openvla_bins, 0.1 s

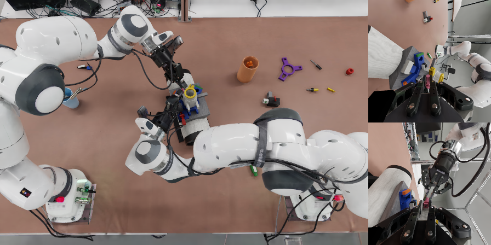R -17 -116 895, 48 -82 31, 1 -35 -94, 19. L -4 -153 904, 61 77 21, 43 -9 -90, 11. Camera 1038, 0 -35 -94

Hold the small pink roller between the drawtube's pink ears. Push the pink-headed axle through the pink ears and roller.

127 128 128 128 128 128 1 128 128 128 128 128 128 1
